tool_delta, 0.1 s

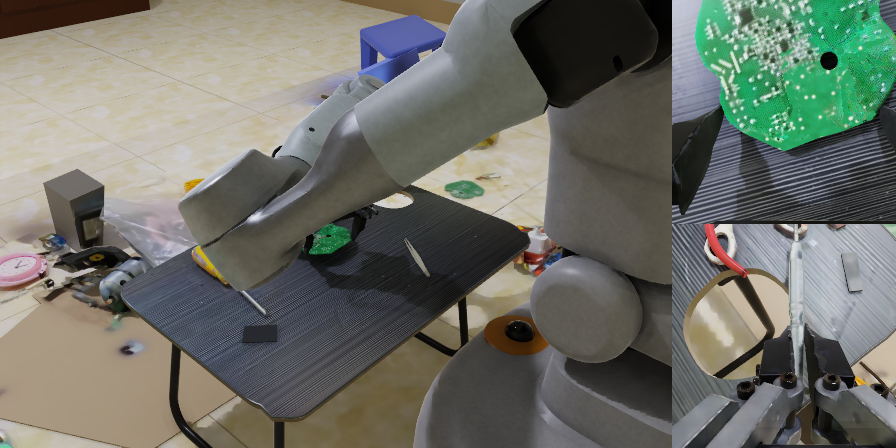R 124 630 1283, -65 75 -11, -16 1 99, 8. L -10 638 1027, -16 94 29, 87 -1 50, 90. Camera 658, 0 50 87, 100 0 0

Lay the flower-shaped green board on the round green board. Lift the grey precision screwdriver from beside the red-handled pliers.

R542470483508502489492 L536466491503502494460
